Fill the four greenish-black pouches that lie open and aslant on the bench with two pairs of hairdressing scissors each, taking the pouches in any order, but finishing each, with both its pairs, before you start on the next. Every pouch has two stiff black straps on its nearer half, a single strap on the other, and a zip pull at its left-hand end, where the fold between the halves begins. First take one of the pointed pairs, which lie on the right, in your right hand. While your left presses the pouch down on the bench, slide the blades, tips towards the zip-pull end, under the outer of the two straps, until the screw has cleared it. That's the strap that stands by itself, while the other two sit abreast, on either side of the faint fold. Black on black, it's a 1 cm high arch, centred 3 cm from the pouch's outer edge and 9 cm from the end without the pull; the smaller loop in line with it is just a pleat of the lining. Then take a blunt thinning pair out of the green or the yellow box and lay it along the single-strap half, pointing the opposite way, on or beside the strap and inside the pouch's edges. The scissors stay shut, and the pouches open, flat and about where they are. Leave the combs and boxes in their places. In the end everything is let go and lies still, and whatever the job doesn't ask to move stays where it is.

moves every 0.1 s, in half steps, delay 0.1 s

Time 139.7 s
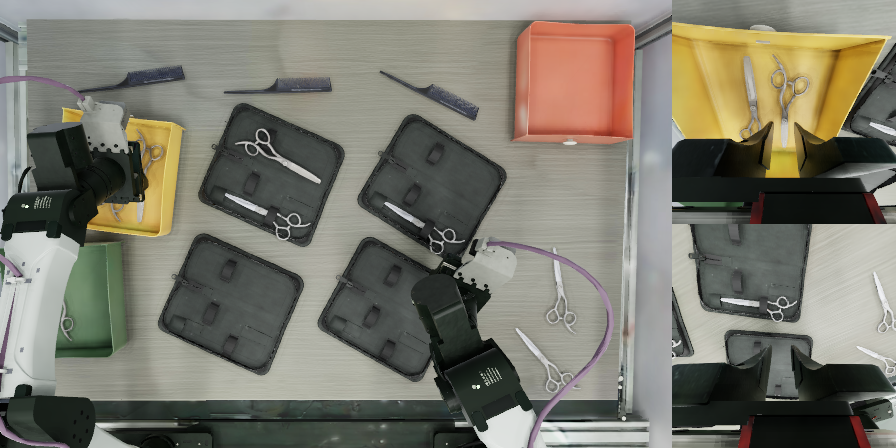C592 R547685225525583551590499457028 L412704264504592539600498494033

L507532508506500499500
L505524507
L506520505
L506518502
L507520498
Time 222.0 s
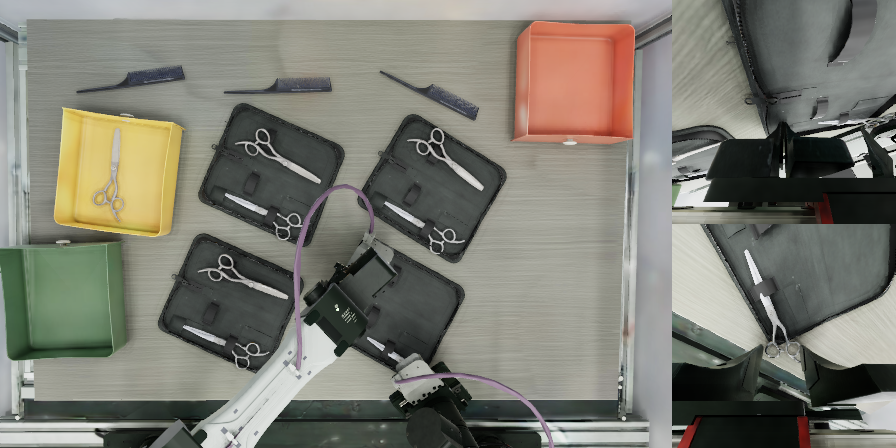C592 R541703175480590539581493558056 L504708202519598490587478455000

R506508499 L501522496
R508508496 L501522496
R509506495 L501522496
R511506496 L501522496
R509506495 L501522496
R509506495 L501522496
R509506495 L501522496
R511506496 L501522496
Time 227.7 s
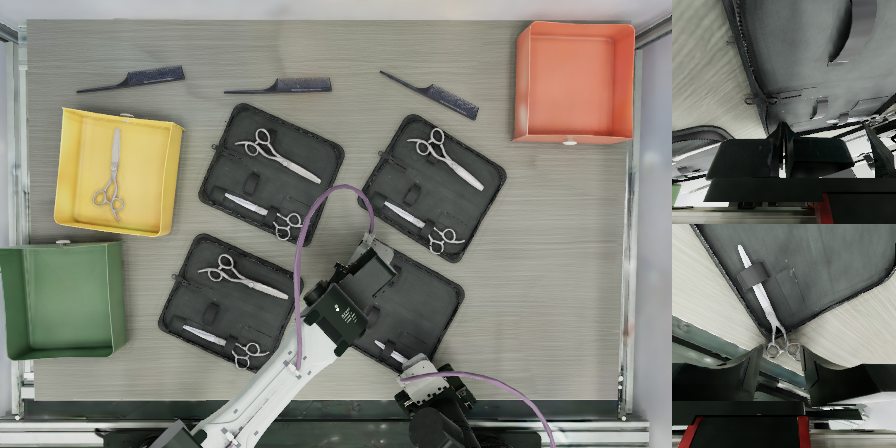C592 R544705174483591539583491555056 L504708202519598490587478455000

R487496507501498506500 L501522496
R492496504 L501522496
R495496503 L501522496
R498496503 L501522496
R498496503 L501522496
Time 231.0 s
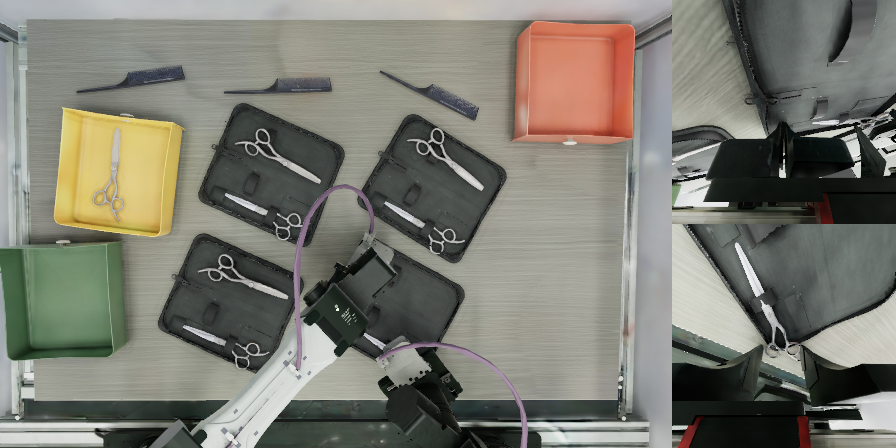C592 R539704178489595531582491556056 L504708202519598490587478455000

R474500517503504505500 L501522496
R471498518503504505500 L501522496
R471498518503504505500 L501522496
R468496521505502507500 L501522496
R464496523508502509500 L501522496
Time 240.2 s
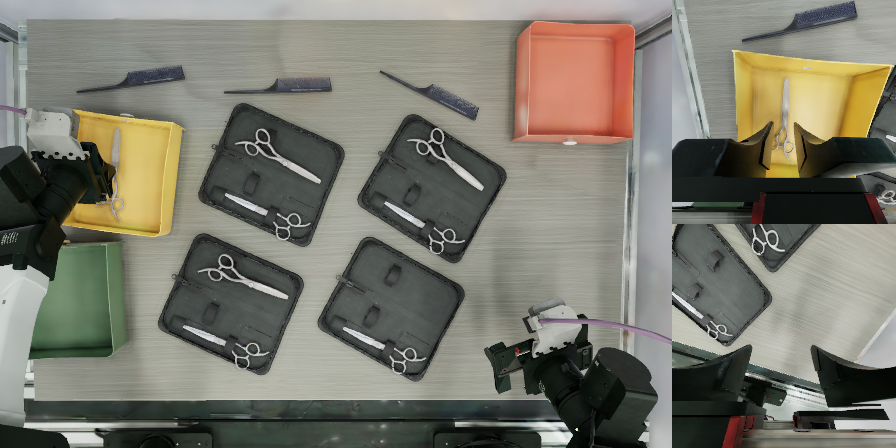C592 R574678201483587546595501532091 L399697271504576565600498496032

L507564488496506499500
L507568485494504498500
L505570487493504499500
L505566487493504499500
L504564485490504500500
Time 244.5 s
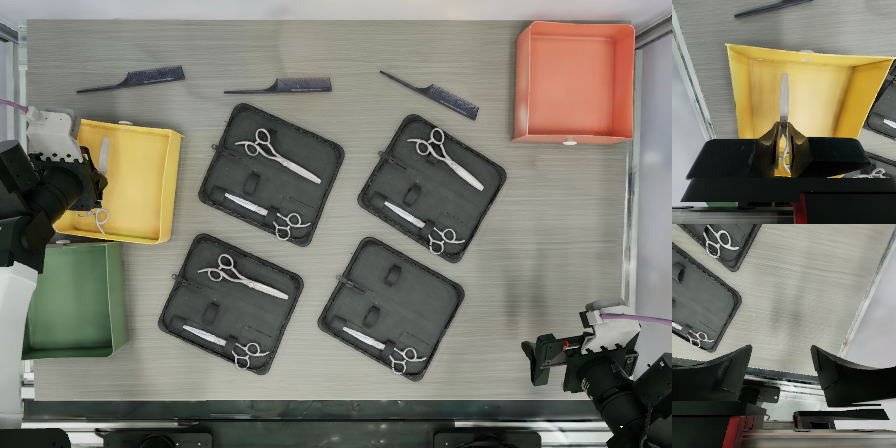C592 R592677201494587549599500512091 L400691263505585553600498494012

R511500496 L664390481527572495490
R497500498 L691422474528584494490
R492500497 L696450463523586493490
R492500497 L692456465525586491490
R492500497 L687452471526586490490
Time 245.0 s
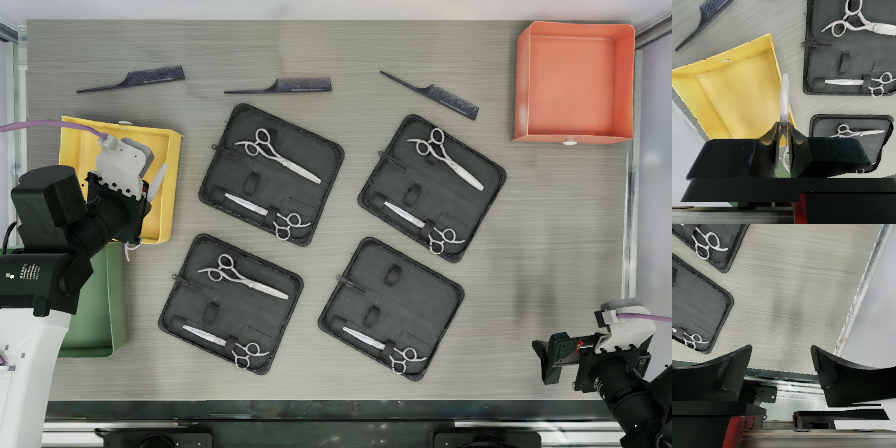C592 R594676201495587549599500511091 L430685251526586544588498452012

R495500496 L690448471528586487490
R495502496 L691446470528586484490
R498502496 L694448464526586483490
R498502496 L696450460525586481490
L697452456523586480490
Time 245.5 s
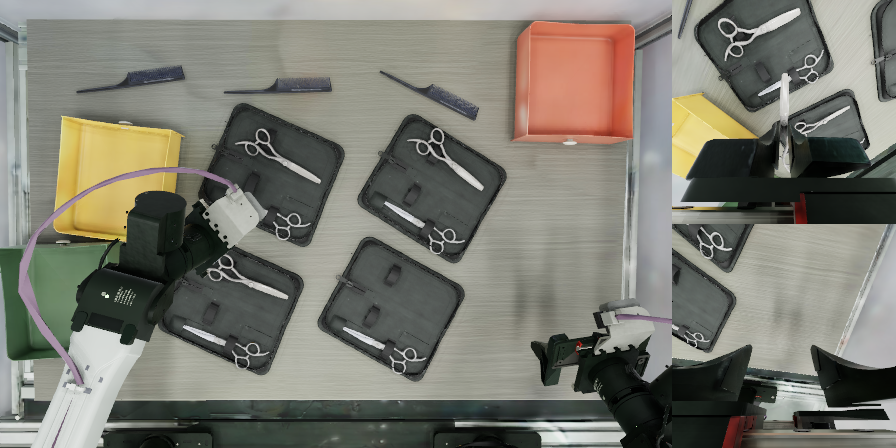C592 R593676201493587549599501513091 L460685239543586527554499416012

L700454458522586479490
L705456462520584478490
L706462463518584476490
L707468456516584477490
L705468449513584477490
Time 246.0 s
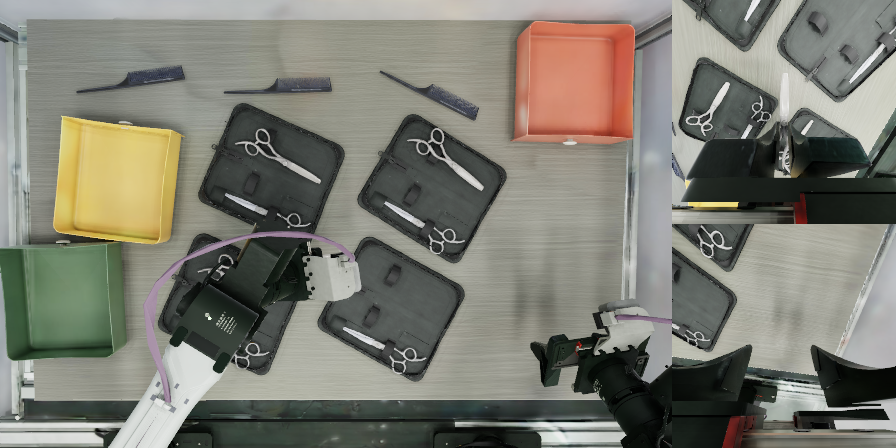C592 R593677201492587549599501513091 L491685227551586504507501400012

L704468447511584476490
L700470438508584473490
L669490434505572474490
L637508429501560476490
L608528443500542477490
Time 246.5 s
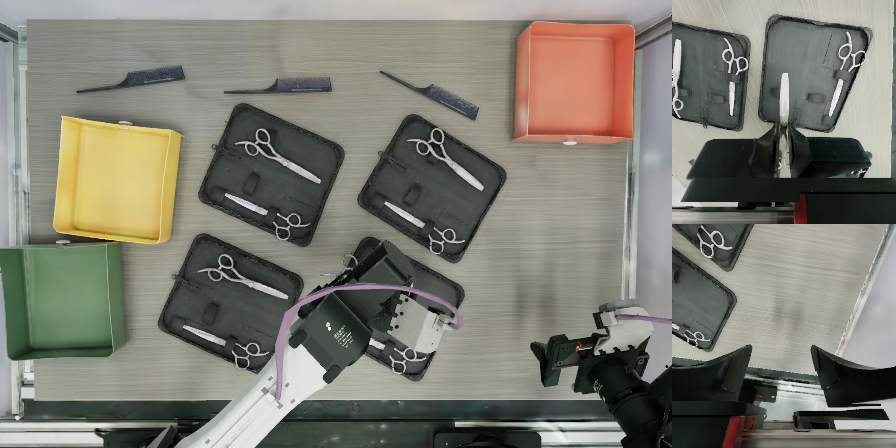C592 R593677201492587549599501513091 L520689216549586483462502407012

L604536467501528476490
L609534494504518472490
L615532512505512468490
L603504517507508465490
L586480517507506465490
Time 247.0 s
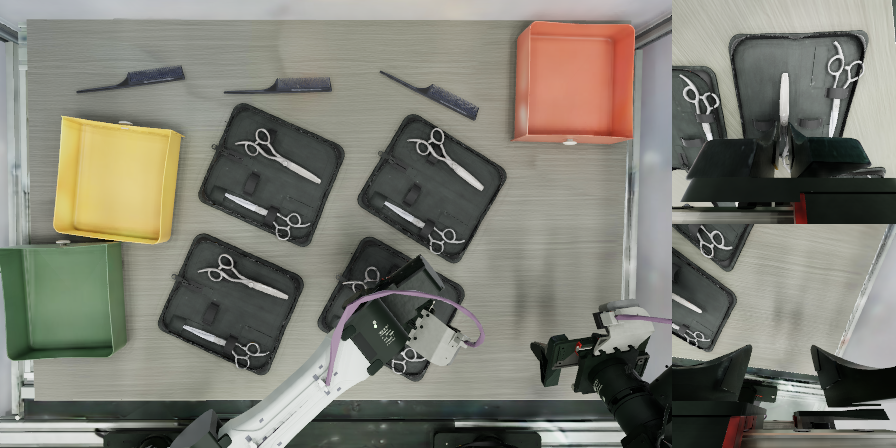C592 R593677201492587549599501513091 L528704211543587475453498412012

L571458513506504467490
L568452510505504468490
L565452508505504468490
L565454508505504468490
L559458506502504471490
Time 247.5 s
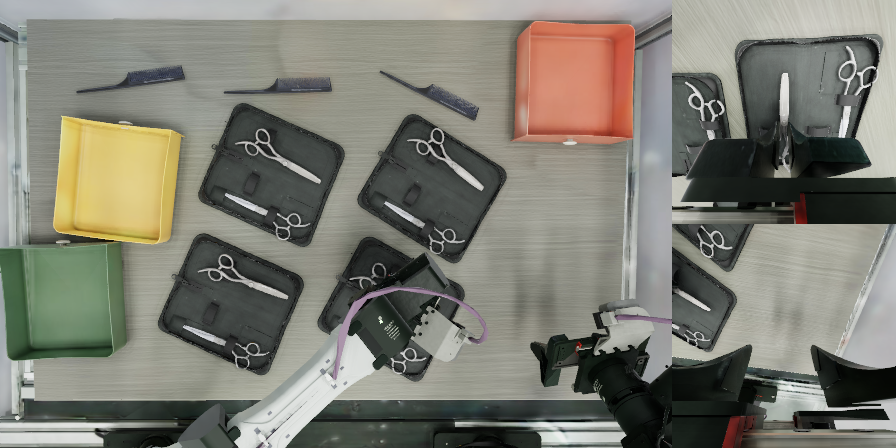C592 R593677201492587549599501513091 L531703212547585477453502412012

L549464503501504476490
L534472502501502483490
L517490501500502490490
hold
hold
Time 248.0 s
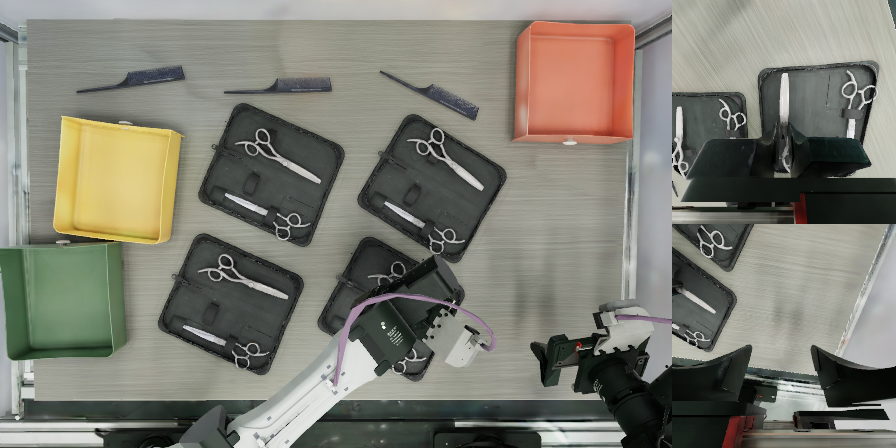C592 R593677201492587549599501513091 L538699213556580477452508413012

L493504499
L493504499
L491506498
L491506498
L493504499
L494500501
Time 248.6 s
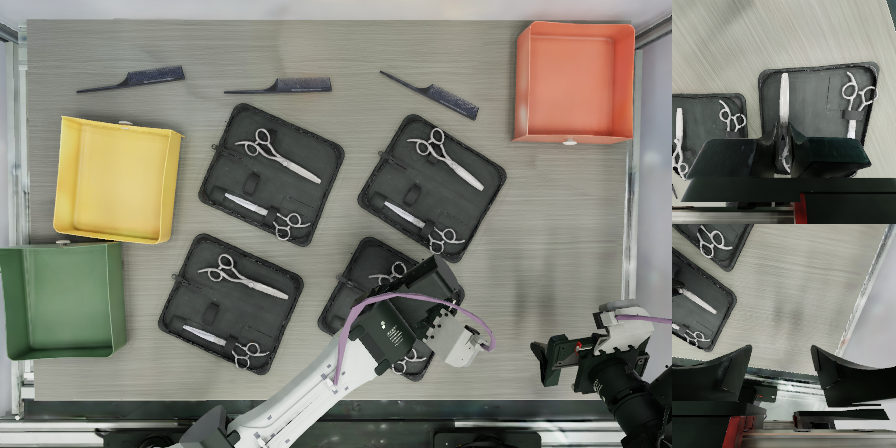C592 R593677201492587549599501513092 L538700212556580476452508413012

L496496502
L496496502
L496496502
L496496502
L496496502
L496498502
L497496500
L493510509
L488520519500496500490
L488528519
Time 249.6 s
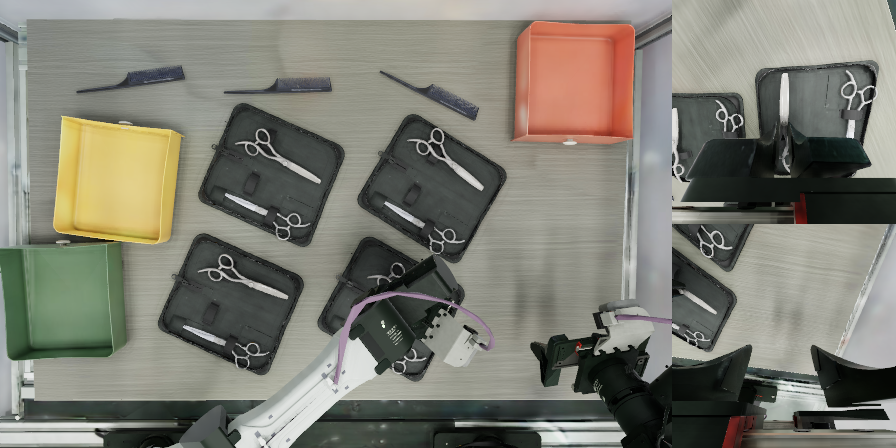C592 R593677201492587549599501513092 L537701211554580475451506413012

L495528516
L501518521504498495490
L506510522505498494490
L507504521507498495507
L507504521507498495500
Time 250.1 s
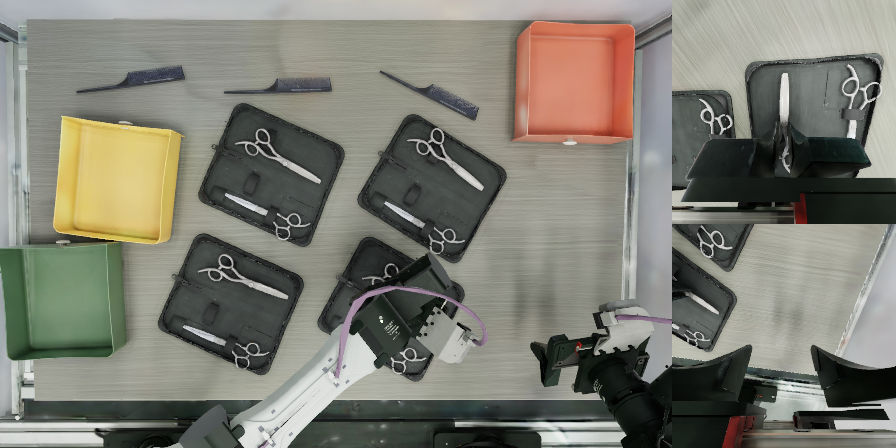C592 R593677201492587549599501513092 L535705211553581474452504413012

L506504522507498495500
L506504522504498495500
L506502522504498495500
L504502518504498495514
L501504511501500498510
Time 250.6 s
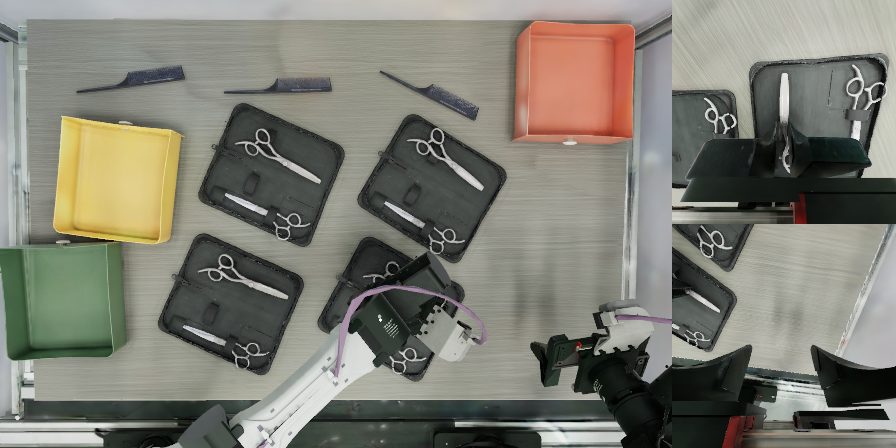C592 R593677201492587549599501513092 L536705213555580476452506412013

L500506503502500501508
L498506496
L498508496
L498508496
L498506496
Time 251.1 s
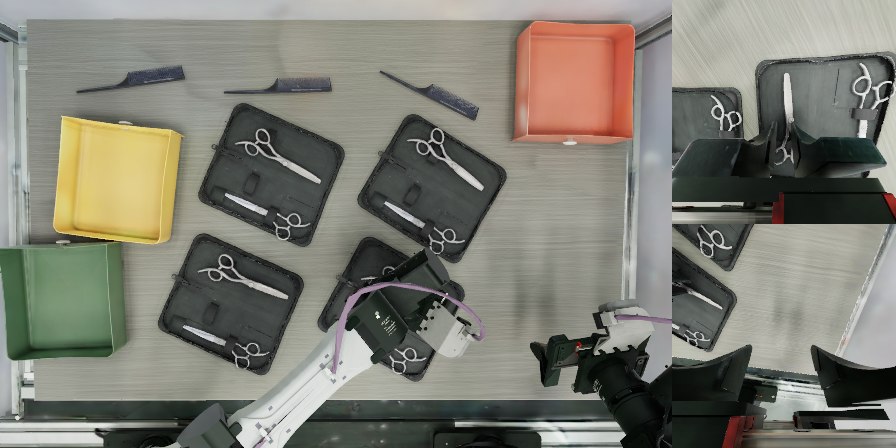C592 R593677201492587549599501513092 L536705214556580478453508412022

L498492493
L498476493
L491458488
L485442486
L479432481
L478412480
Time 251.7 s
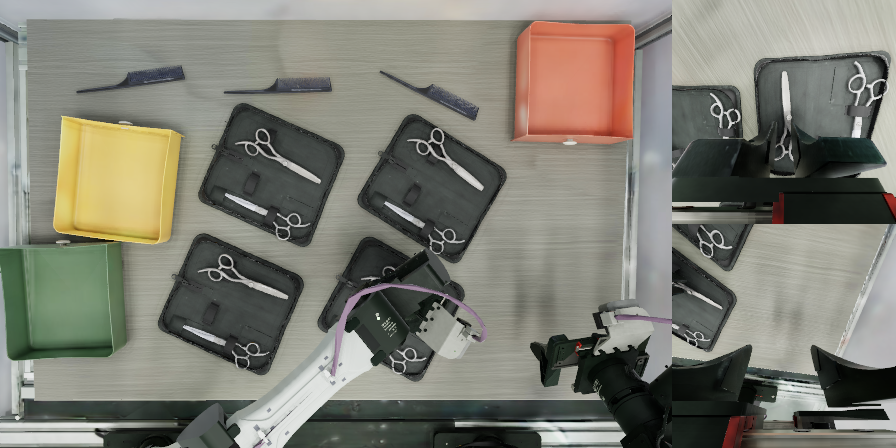C592 R593677201493587549599501513092 L534702213554581477453506412022

L475396490502490497505
L467394500501478498505
L420416498499452502514
L371442490492428507511
L333462486491408508517
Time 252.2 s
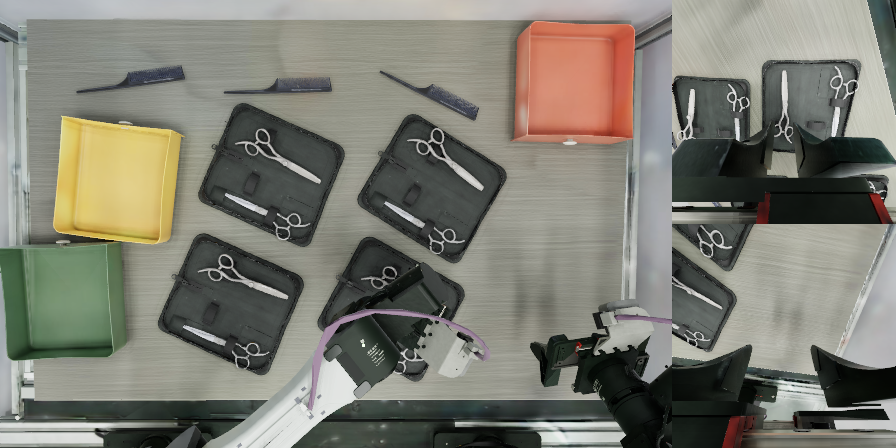C592 R593677201493587549599501513092 L524689209554582483464504407037

L336454509499396502510
L346452522502392497517
L348462519502392497511
L344470515498392499517
L337478510496392499510
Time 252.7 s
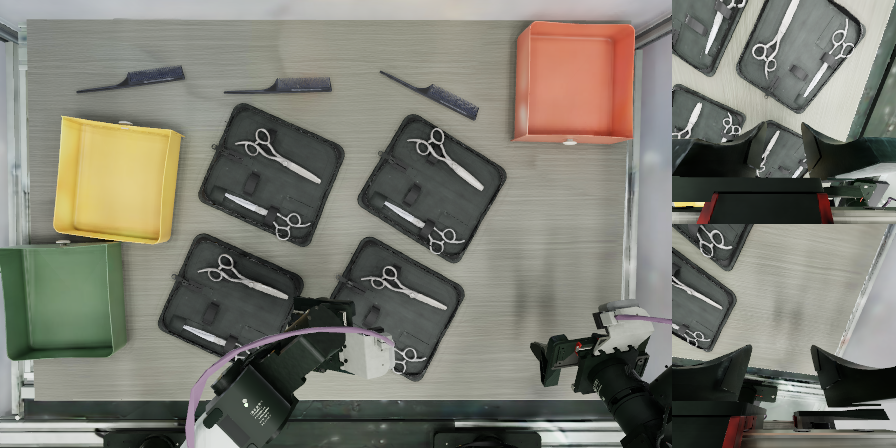C592 R593677201493587549599501513092 L494682206552585511516503401058

L333478506494392498517
L329482501494392498511
L327484494493392499517
L325490487490394500510
L336496483487402500514
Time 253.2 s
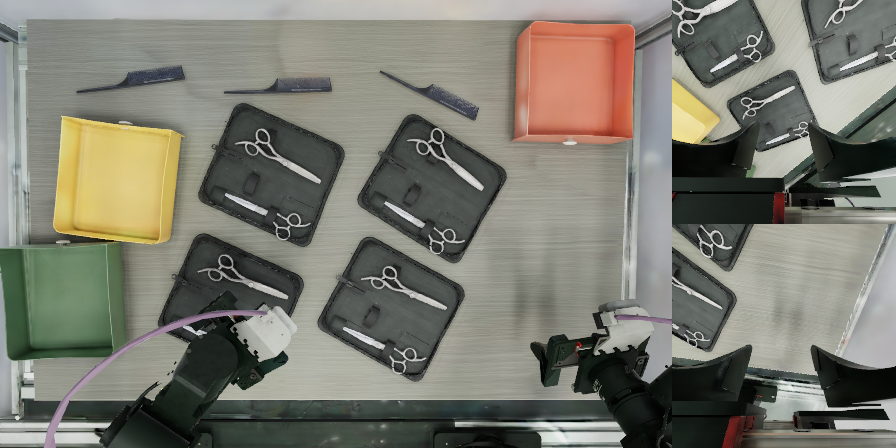C592 R593677201493587549599501513092 L463676206537584539571501429082

L351502480486412499508
L404510480487440500506
L448516482489464501500
L484520485490484503500
L493520489492490501500
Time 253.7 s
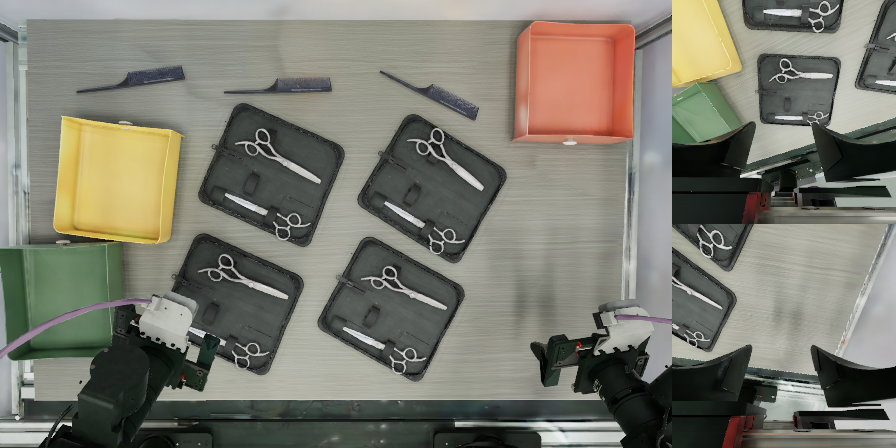C592 R593677201493587549599501513092 L442673205520585548594498465092

L495518491493494502500
L495516493494494501500
L498514493496496502500
L498510496
L498506499
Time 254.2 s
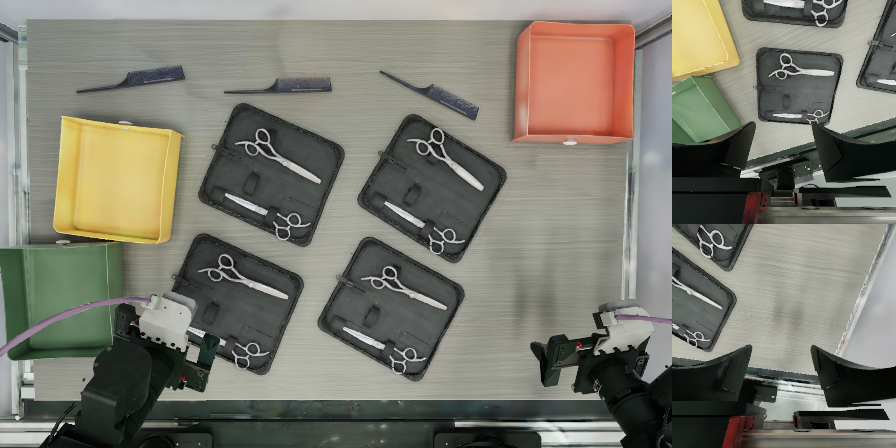C592 R593677201493587549599501513092 L441675203518587547594498467092

hold
hold
hold
hold
hold
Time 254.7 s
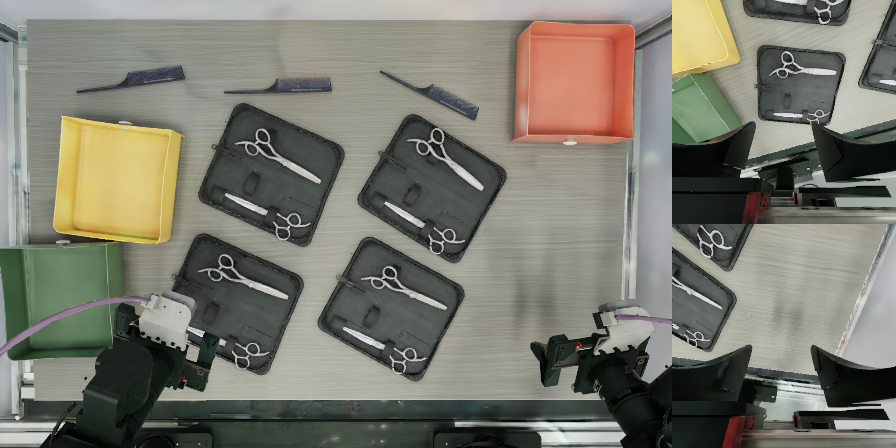C592 R593677201493587549599501513092 L441675203517587546595498468092

hold
hold
hold
hold
hold
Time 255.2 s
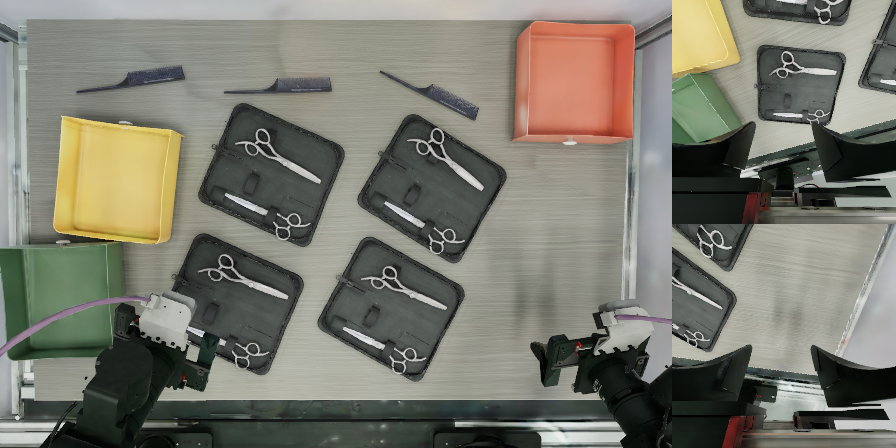C592 R593677201493587549599501513092 L441675203517587546595498468092

hold
hold
hold
hold
hold
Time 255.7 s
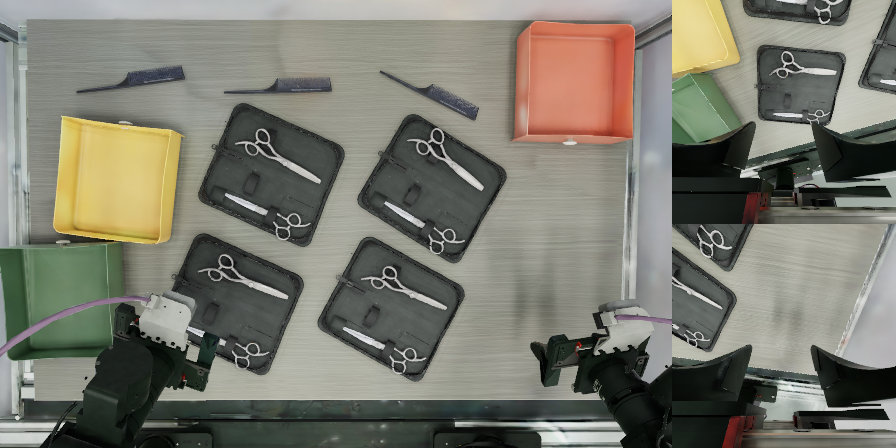C592 R593677201493587549599501513092 L441675203517587546595498468092

done
